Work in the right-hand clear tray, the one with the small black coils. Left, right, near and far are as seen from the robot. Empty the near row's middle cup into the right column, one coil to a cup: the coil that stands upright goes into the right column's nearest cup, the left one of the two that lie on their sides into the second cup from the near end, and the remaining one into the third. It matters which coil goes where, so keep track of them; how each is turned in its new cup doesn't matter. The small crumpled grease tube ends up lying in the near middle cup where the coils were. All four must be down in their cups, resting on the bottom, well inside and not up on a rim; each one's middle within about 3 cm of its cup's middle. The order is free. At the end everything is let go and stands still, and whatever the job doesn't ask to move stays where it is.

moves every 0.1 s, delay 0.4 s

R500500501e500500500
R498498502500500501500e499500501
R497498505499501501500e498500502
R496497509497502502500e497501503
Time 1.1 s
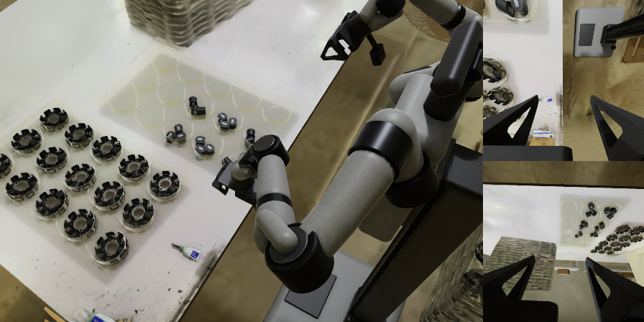C555 R566697479451582529450502413089e662691470 L508743386499600501587501451089e529656311

R495494512496502504500e496502504
R494493515496503505500e495503504
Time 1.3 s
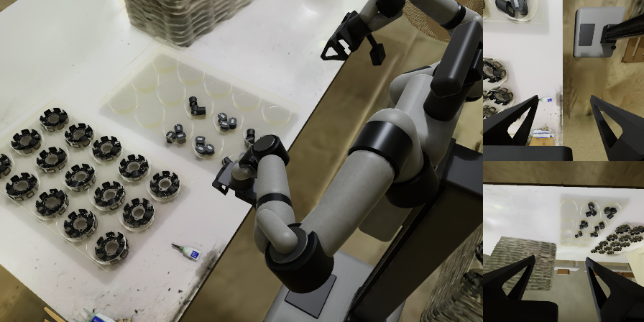C555 R566697479451582529450501413089e661691470 L508743386499600501587501451089e529656311

R493493517495503505500e494503505
R492493519494504505500e493503506
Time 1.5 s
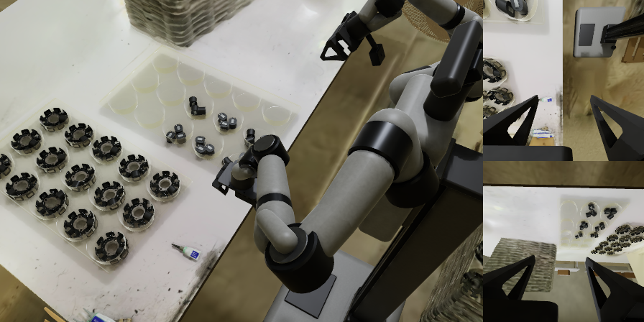C555 R566697479452583529450501413089e661691470 L508743386499600501587501451089e529656311

R491493521493504506500e492504507
R490494522493504506500e491505507
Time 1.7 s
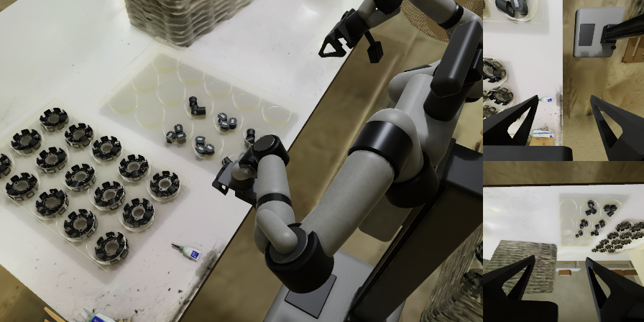C555 R565697482451583526448496415089e661692471 L508743386499600501587501451089e529656311

R489494523492505506500e489505508
R487495523491505507500e488505508
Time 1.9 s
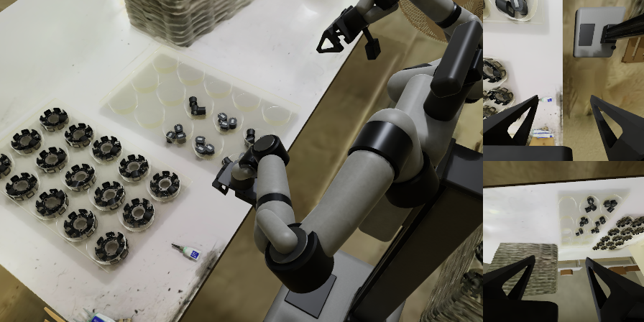C555 R564697486449583524446491416089e660693471 L508743386499600501587501451089e529656311

R485496524490504507500e487505508
R484498523490504507500e486505509
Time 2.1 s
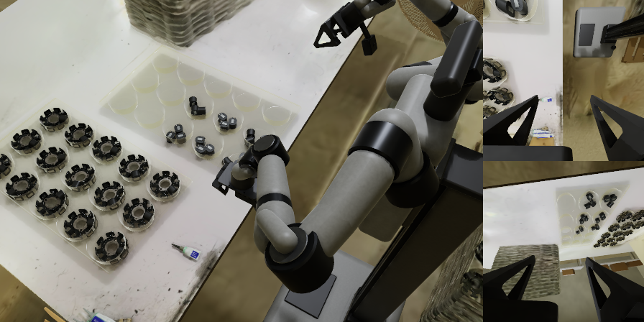C555 R562697490447582520444484419089e658694472 L508743386499600501587501451089e529656311

R483499521490503507500e484505509
R481501519489503506500e483505509
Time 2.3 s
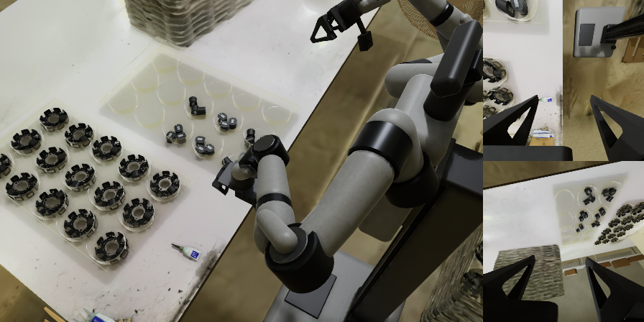C555 R560697494445582516442477422089e656695474 L508743386499600501587501451089e529656311

R478504518488502505500e481504510
R475505514489501505500e479503510
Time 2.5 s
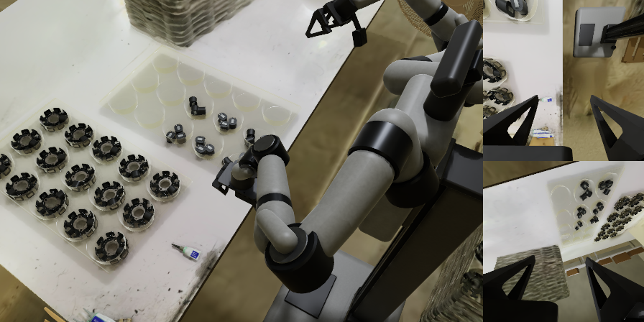C555 R558698499442581511441468426089e654697475 L508743386499600501587501451089e529656311

R472507510489501504500e478502510
R470508505489500504500e477501510
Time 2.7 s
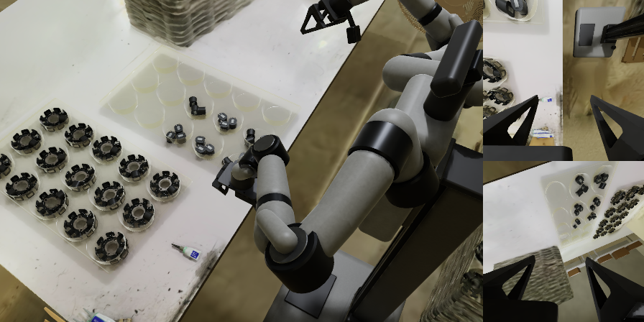C555 R554700502440580506441460430089e651698477 L508743386499600501587501451089e529656311

R467509501489498503500e475500510
R466510496490497501500e473498510
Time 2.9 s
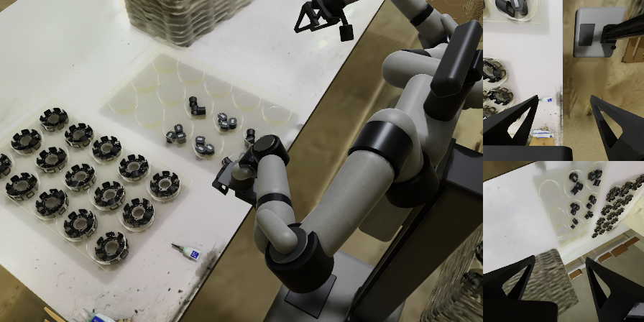C555 R551702504439579500441454434089e648699478 L508743386499600501587501451089e529656311

R464511490491496500500e472496509
R463511485492495500500e472495508
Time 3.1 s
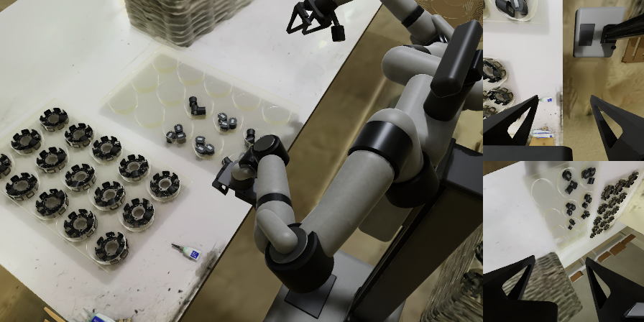C555 R545706506437577492442446439089e643700480 L508743386499600501587501451089e529656311

R464513480493494499500e471493508
R465513475494493497500e471491507
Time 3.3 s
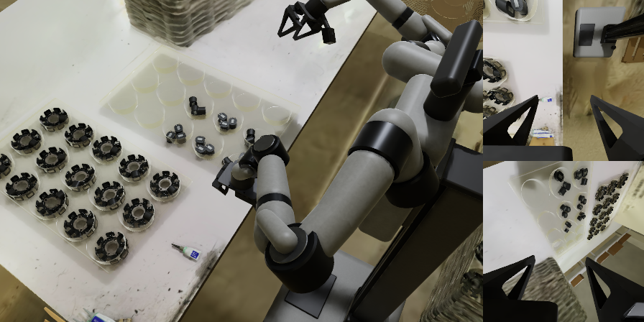C555 R538710505437576484443441443089e638701482 L508743386499600501587501451089e529656311

R467513471495492496500e470488506
R469513469497491496500e471487505
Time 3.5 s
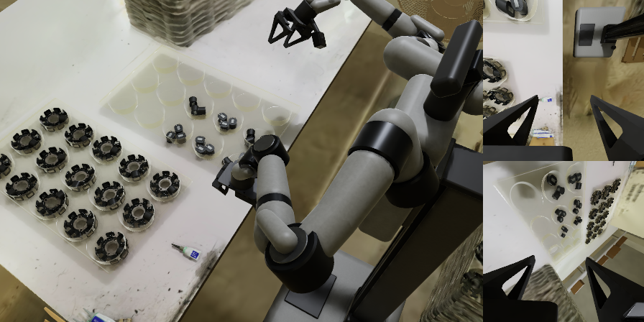C555 R531715502439575476444437446089e632700483 L508743386499600501587501451089e529656311

R473514467499491495500e472485504
R478515465501490494500e472484503
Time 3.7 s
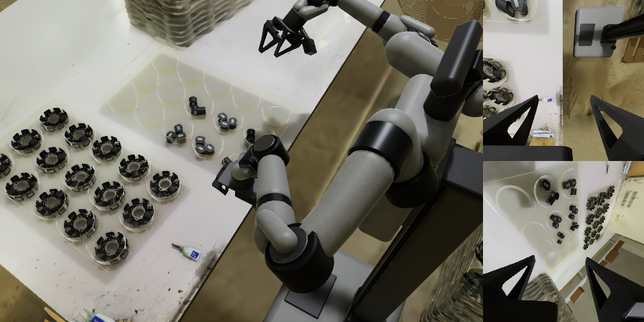C555 R525720496442575469445436446089e627700484 L508743386499600501587501451089e529656311

R482516465502490493500e473483502
R487516468503490493500e474481501
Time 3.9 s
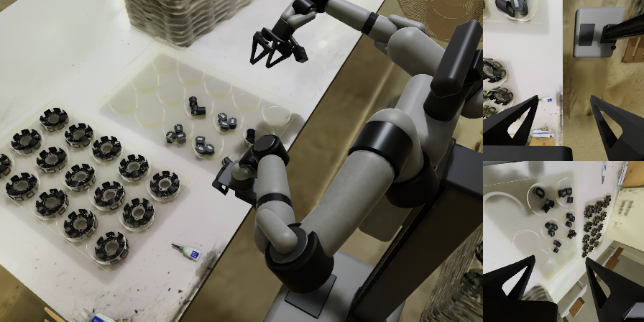C555 R520723491446576463446435446089e622698485 L508743386499600501587501451089e529656311

R491517470505490493500e475480500
R496517473507490493500e477480499
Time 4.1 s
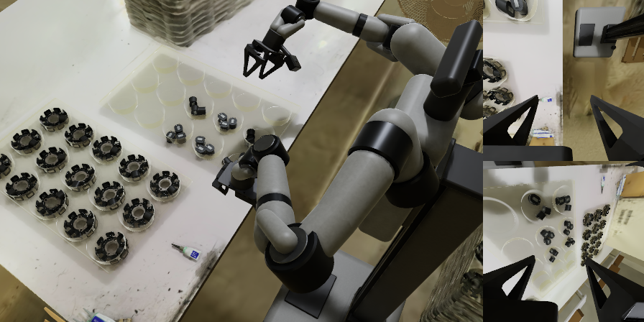C555 R514729481455578457447438442089e615695486 L508743386499600501587501451089e529656311

R500518477508490493500e478480498
R503518483508490493500e479480497
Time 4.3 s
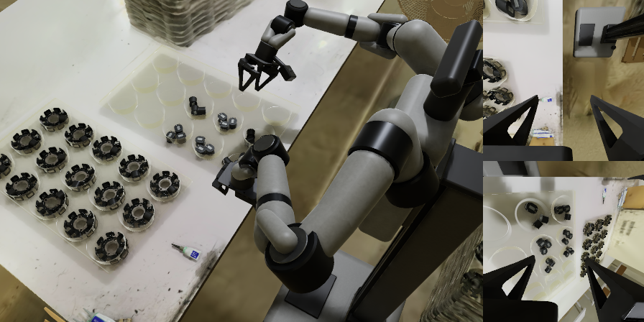C555 R512733475461580455448440439089e611693486 L508743386499600501587501451089e529656311

R506518489509491493500e481480496
R509516492510491493500e483480496
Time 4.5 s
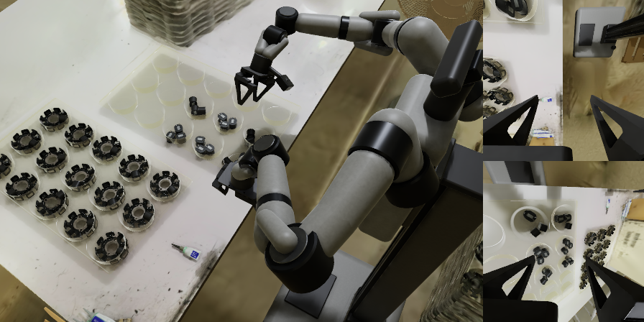C555 R511738467470583454450445433089e607690486 L508743386499600501587501451089e529656311

R511514496510491493500e485480496
R511513502510493494500e487481496
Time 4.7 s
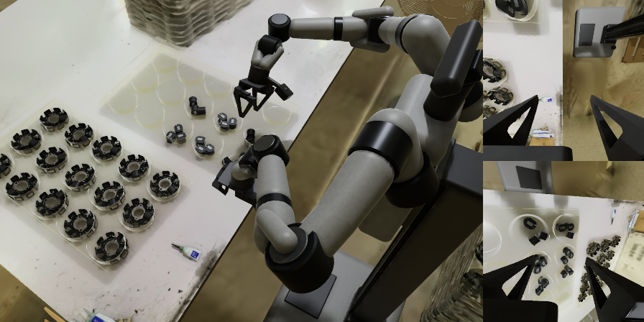C555 R513744460481588457453453425089e601686485 L508743386499600501587501451089e529656311

R511511506510493495500e490482496
R511510509510494496500e491484496
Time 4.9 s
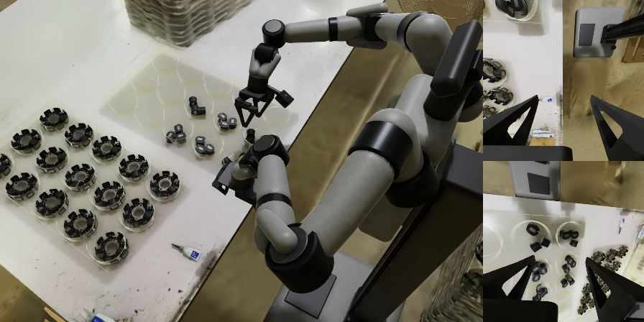C555 R515749457489591461456460419089e598683484 L508743386499600501587501451089e529656311

R509508511509495496500e492485496
R508506512508496497500e493487497
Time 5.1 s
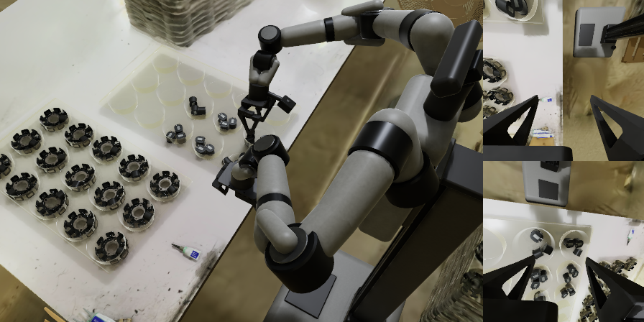C555 R518753455497594466460468414089e595679483 L508743386499600501587501451089e529656311

R506504511507497498500e495488497
R505502510506497498500e496490498
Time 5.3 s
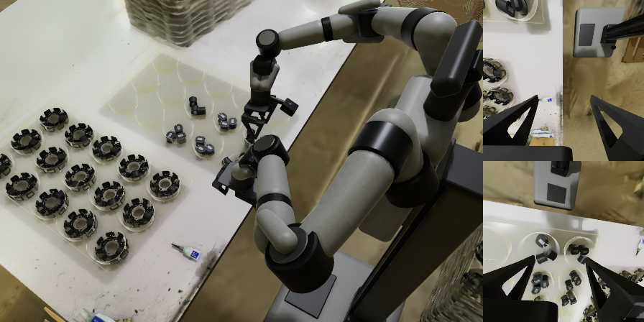C555 R521756455502596472463475410089e593677482 L508743386499600501587501451089e529656311

R503501510505499499500e497492498
R501499508503499500500e499494499
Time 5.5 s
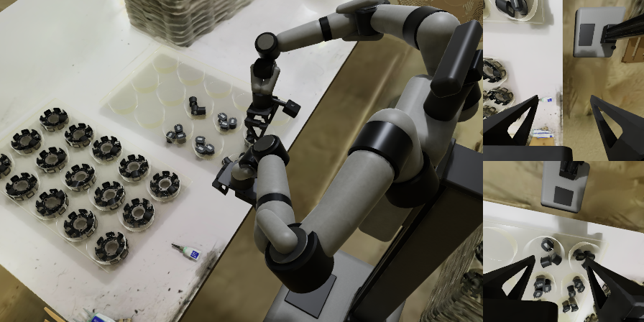C555 R524759456507597478466481408089e591674481 L508743386499600501587501451089e529656311

R499498506e500497500
R498497505
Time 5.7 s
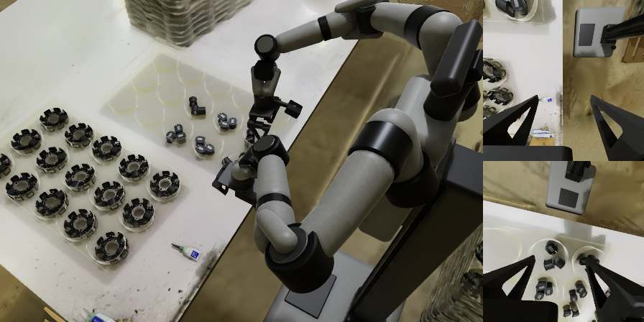C555 R526760457509598482468486406089e590673481 L508743386499600501587501451089e529656311

R498497505
R499497505
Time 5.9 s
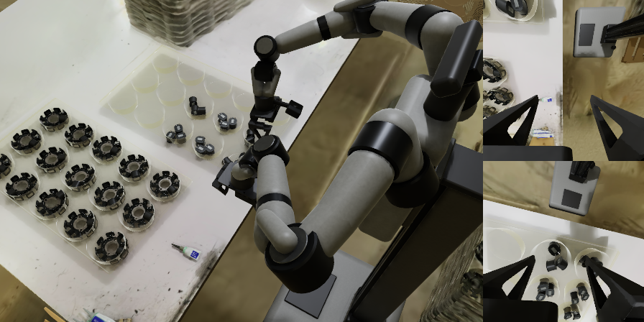C555 R527761458511598484470488405089e590672480 L508743386499600501587501451089e529656311

R499498505
R499498504
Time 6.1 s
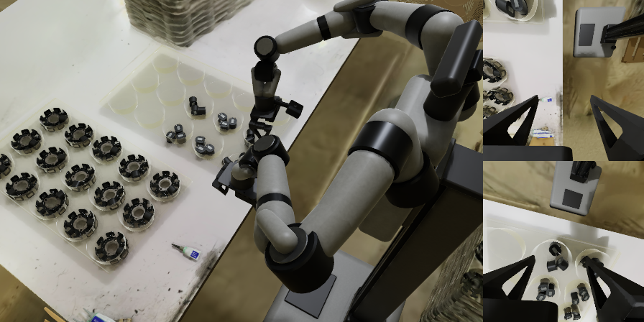C555 R527761459511598485470489405089e589671480 L508743386499600501587501451089e529656311

R500499502
R499499502
hold
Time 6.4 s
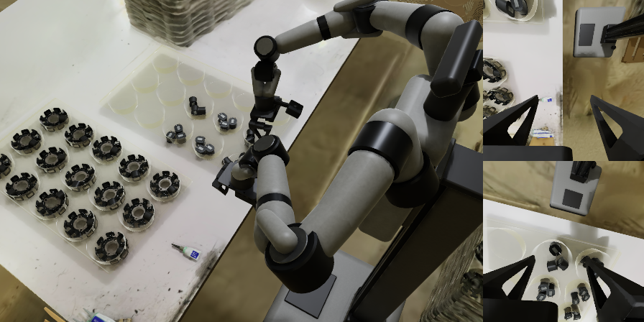C555 R527761459511598485470489405089e589671480 L508743386499600501587501451089e529656311

hold
hold
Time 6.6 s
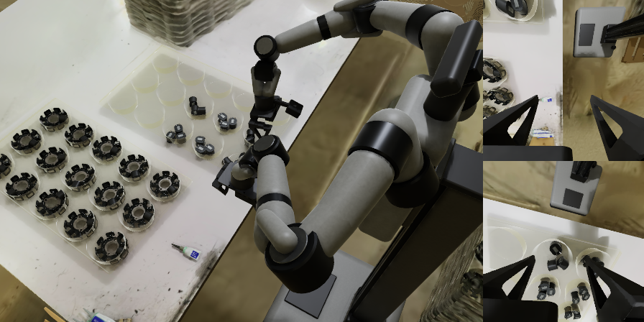C555 R526761459510598486470489405089e589671480 L508743386499600501587501451089e529656311

hold
R499506502500500500460
R499512504499500501460
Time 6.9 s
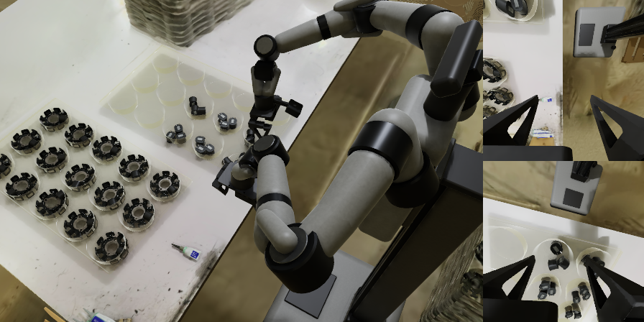C555 R526761459510598486470489405089e589671480 L508743386499600501587501451089e529656311

R501518504498500501467
R505521500497499500488
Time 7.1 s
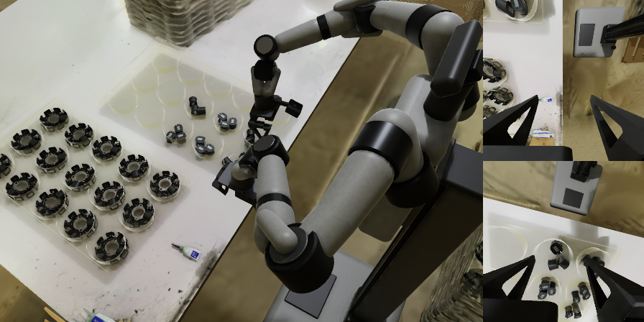C555 R526761459510598486470489405089e589671480 L508743386499600501587501451089e529656311

R504521499
R503520498498499500500
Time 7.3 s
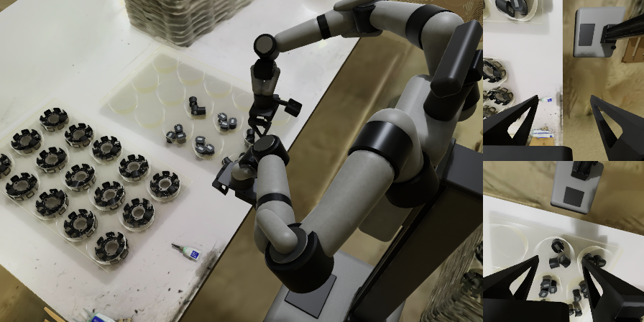C555 R525761461509599486469490405066e589672480 L508743386499600501587501451089e529656311

R503518496
R504516497
